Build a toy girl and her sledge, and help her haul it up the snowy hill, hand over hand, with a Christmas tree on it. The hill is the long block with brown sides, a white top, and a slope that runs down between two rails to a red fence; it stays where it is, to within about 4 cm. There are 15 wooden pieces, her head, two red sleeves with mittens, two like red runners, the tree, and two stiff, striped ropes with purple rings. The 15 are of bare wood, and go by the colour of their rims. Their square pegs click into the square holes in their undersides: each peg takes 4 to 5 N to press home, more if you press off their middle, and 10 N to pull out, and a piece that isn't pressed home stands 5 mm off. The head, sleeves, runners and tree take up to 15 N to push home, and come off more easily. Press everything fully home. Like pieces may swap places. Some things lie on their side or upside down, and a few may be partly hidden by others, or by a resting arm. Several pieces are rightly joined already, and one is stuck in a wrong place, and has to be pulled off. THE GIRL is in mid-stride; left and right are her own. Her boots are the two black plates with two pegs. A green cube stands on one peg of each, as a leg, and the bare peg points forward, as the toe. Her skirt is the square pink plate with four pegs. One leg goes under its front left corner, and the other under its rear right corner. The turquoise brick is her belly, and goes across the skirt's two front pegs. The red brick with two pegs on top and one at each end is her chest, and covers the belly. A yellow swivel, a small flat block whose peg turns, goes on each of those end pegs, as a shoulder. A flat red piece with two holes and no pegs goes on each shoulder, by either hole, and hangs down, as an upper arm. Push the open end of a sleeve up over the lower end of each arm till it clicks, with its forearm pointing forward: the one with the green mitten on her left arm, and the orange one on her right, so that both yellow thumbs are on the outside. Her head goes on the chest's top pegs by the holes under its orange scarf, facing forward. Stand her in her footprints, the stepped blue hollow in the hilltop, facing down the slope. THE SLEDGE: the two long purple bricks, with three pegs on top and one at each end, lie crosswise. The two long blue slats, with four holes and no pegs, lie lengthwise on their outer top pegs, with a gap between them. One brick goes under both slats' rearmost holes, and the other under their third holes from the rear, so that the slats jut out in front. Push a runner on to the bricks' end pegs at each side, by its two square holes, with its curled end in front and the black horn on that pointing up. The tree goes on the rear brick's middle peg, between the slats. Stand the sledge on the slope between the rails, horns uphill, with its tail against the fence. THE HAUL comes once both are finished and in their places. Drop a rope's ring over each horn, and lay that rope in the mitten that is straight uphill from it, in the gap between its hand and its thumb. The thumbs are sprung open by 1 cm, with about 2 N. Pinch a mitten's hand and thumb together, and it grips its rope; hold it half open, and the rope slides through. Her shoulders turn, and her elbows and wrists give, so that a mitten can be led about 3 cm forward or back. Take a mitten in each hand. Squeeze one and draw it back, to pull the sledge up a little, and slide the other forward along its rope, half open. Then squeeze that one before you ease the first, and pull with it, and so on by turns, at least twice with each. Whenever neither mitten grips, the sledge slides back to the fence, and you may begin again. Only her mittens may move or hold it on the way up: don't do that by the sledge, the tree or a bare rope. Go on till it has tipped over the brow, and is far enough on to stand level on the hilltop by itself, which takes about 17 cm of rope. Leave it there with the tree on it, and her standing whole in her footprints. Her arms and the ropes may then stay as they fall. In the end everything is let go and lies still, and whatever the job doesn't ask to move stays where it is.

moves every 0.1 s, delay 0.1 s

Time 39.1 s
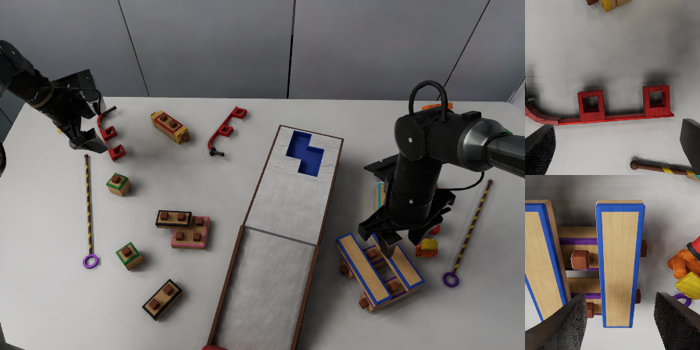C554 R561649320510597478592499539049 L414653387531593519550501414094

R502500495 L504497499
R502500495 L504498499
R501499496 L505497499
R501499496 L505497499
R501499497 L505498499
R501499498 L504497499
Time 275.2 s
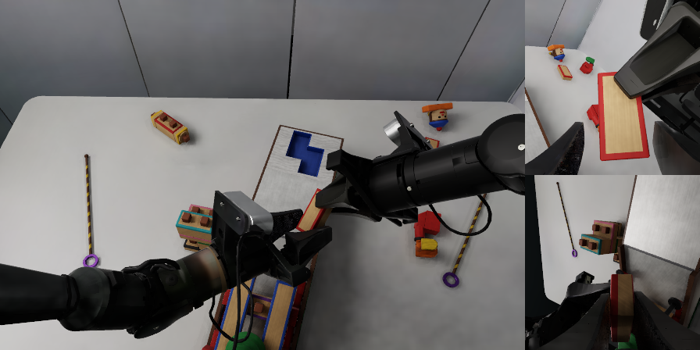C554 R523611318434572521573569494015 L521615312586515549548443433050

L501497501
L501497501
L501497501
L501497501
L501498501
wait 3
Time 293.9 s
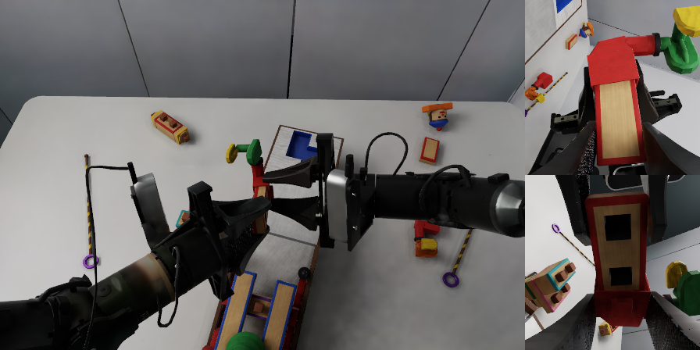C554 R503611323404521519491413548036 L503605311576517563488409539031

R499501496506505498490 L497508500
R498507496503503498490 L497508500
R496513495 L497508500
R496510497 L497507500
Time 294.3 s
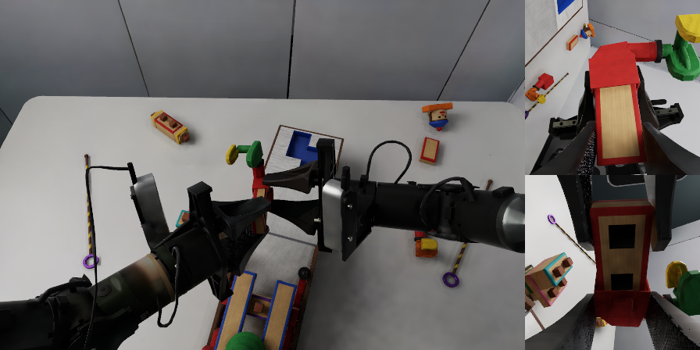C554 R503611322406521525492411544036 L503606311575518563489409539031

R496506498501499500490 L497506500
R496504498 L498504500
R497504498 L498504500
R497504498 L499503500
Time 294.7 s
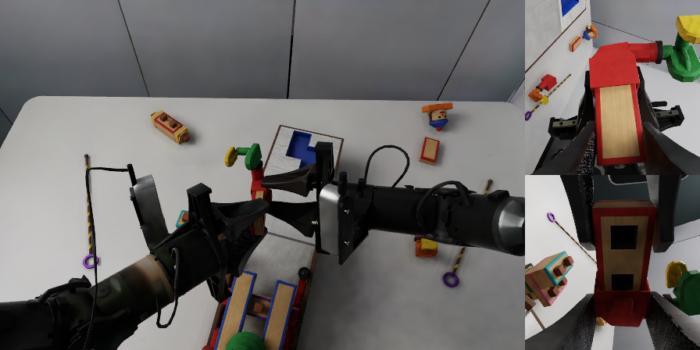C554 R503611322406521526492410543036 L502607311575519563489409540031

R497504498 L499503500
R497504498 L499503500
R498503498 L499503500
R498503498 L499503500
R498503498 L499503500
R498503498 L499503500
R498503498 L499502500
R498502498 L499502500
R498502498 L499502500
R498502498 L499502500
R498502498
R498502498
R498501498
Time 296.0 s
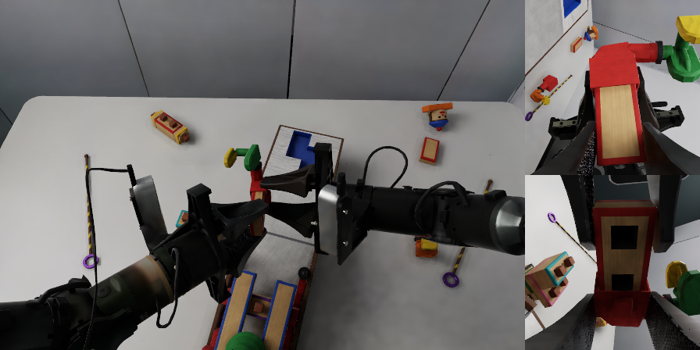C554 R503612322406521526492410543036 L502607311575519563489409541031

R499501498
R499501498
R499501498
R499501498
R499501498
R499501498
R499501498
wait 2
R499499497
R499499495 L500499500
R499498493501500500490
R500496491
R500496491
R499495491
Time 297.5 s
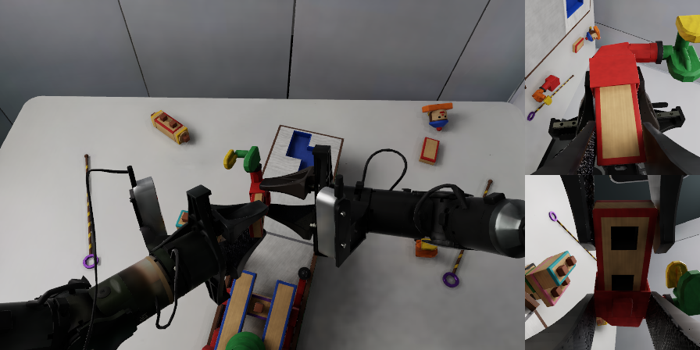C554 R503613322406521527492410544036 L502608310575520563490409541031

R497492485503496502490 L498501503500498500490
R494488478503494503490 L496503506499497501490
R492486474503492503490 L494505507499496501490
R491484470503490504490 L492507509498495501490
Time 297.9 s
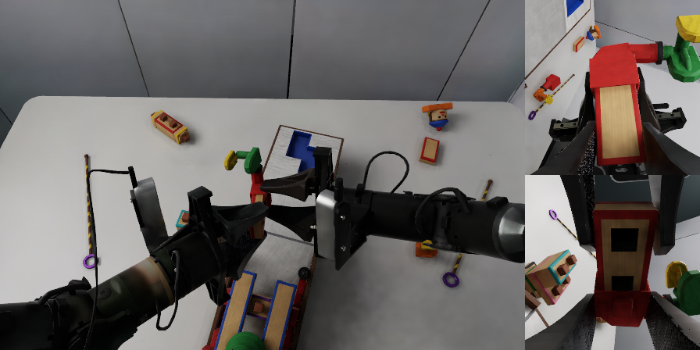C554 R503613321407522529492410543036 L502608310575520563490409541031

R490482467504488505490 L491509511497495501490
R488481463504486506490 L490510512497494502490
R488480462504486507490 L489511512497494502490
R489481463504486507490 L489512512497494502490
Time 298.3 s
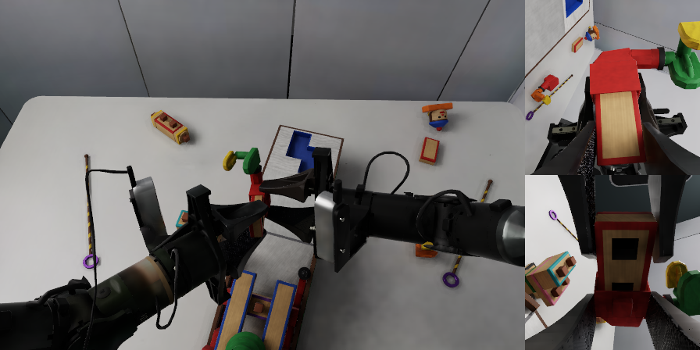C554 R502611320406522528492410542036 L502608311574520564489410541031

R491484468503488506490 L491511510497495502490
R491484468503488506490 L491511510497495502490
R494489479502492504490 L495507506498497502490
R498494490501495503490 L498503503500499501490
R500497494500498502490 L500501500501500501490
R502499498500500501490 L502498498501501500490
R501499498 L501498499
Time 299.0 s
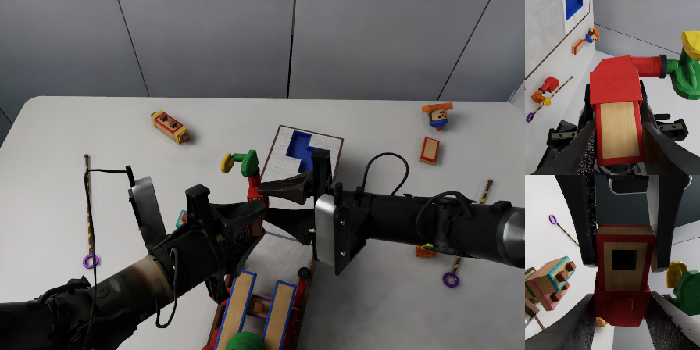C554 R502611319406521527492410542036 L502608311574520564489409541031

R501498497
R501499497
R501499497
R501499497
R501499496
R501498496
R500499497
R500499497
R500499497
R500498497
R500499497
R500499497
R500499497500499500520
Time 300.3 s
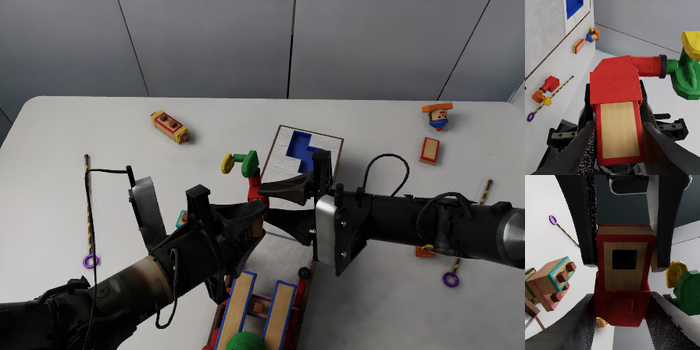C554 R502611319406521527492410542036 L502608311574520564489409541031

R500498498500499500520
R501499498500499500514
R502498503 L502500498
R503499505 L503500497
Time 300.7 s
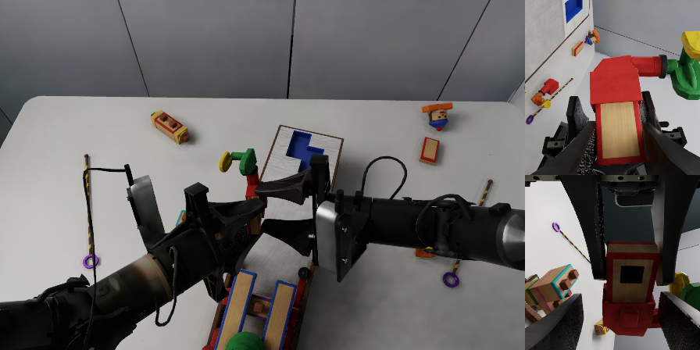C554 R501611316405520524491409541055 L501608312574520565489409541031

R503499507 L502500498
R503499507 L502500498
R503499507500503500500 L502500498
R503499507500503500500 L502500498
R503499507500503500500 L502500498
R503499507500503499500 L502500498
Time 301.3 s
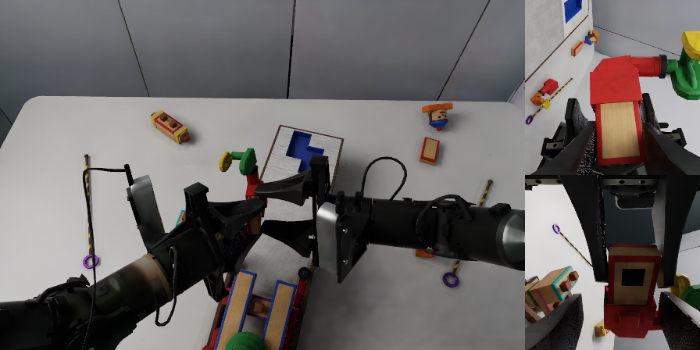C554 R501611316405520523491409541055 L501608312574520565489409541031

R508498506500503499500 L502500498
R513498506499504499500 L501500499
R519497504499503499500
R523496503499503500500
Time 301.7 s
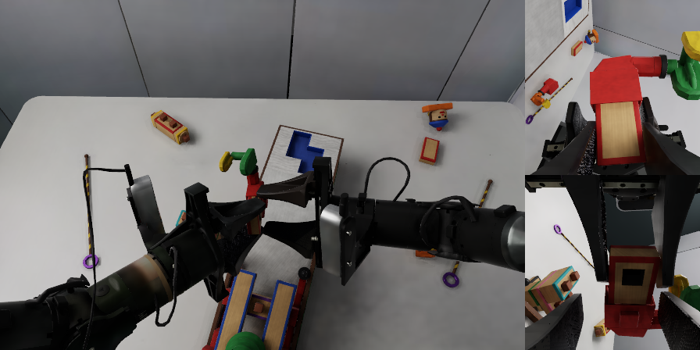C554 R503611315405520523491409541055 L501607312574520564489409541031

R525495502499503500500
R525495502499503500500
R520496503499503499500
R515497504499503499500
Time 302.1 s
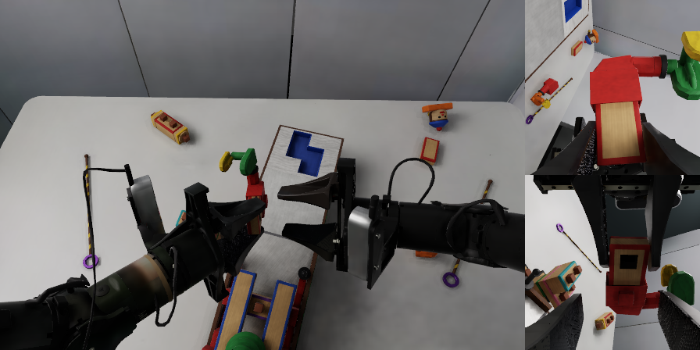C554 R509609314405520523491409541055 L501607312574520564489409541031

R510498506499503499500
R507498507499504500500
R505499507500504500500
R504499508500504500500
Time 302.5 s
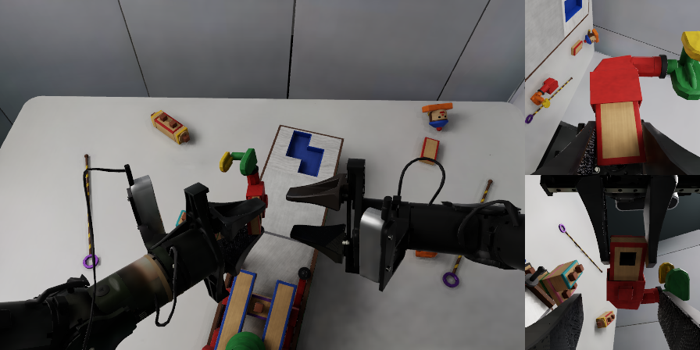C554 R511609313405520523491409541055 L501607311574520564489409541031

R504499508500504500500
R504498509500504500500
R504498509500504500500
R504498509500504500500
R504498509500504500500
R504498509500504500500
R503498508500504500500
R502499507
